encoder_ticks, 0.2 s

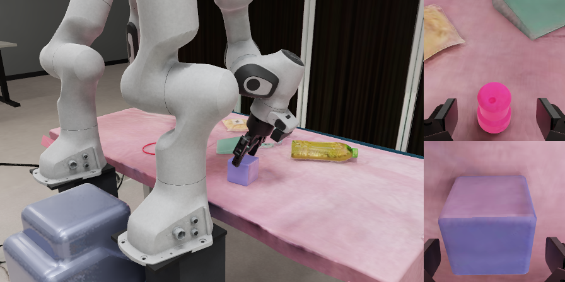R joints 23 -10 -18 -169 43 149 -2, 291 -175 71, -9 40 -91, -98 -21 0, 85. L joints 2 28 18 -129 -73 115 109, 494 266 43, 18 -76 -62, -97 -24 1, 65. Camera -496 -880 517, 64 68 -35, 73 -69 -1
2304,1938,1842,129,2537,3740,2026,85,2075,2366,2255,580,1221,3362,3283,65

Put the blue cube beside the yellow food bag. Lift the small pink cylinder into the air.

2315,1967,1838,141,2567,3746,2000,85,2068,2380,2250,585,1207,3384,3290,65
